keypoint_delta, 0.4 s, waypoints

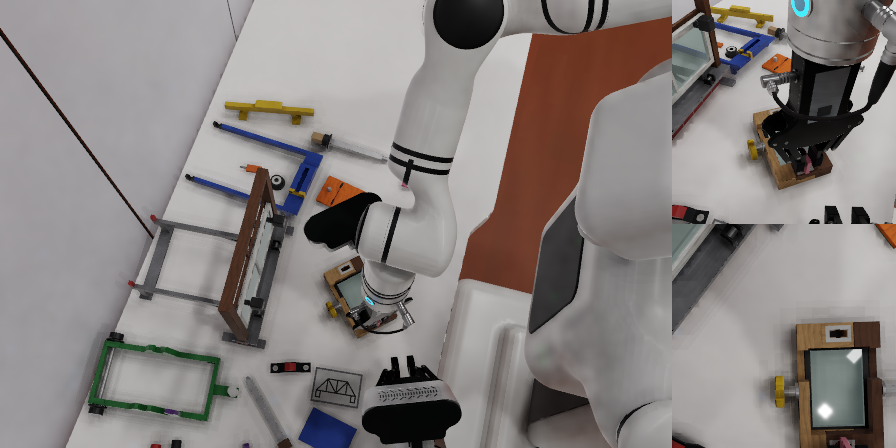R 58 909 220, -1 100 0, 89 0 46, 13. L 90 878 146, -3 71 71, 99 -5 9, 14. Camera 949, 0 93 37, 100 0 0

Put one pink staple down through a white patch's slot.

R505477541525499479513498481 L485468543494536455505539448
